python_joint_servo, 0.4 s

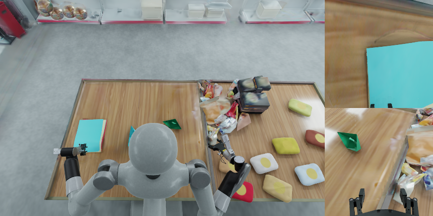R joints -42 17 60 -119 10 27 71, 253 -432 225, 74 31 -59, 39 -92 0, 69. L joints 30 40 -35 -89 -137 25 62, 263 560 66, 34 1 -94, 94 2 34, 26. Camera -138 -32 1418, 50 -2 -87, -2 -100 1
right.servo_j([-0.730, 0.300, 1.043, -2.072, 0.182, 0.470, 1.231])
right.gripper.move(0.069)
left.servo_j([0.518, 0.699, -0.616, -1.551, -2.392, 0.430, 1.081])
left.gripper.move(0.026)

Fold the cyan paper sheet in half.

left.servo_j([0.452, 0.657, -0.597, -1.459, -2.312, 0.479, 1.037])
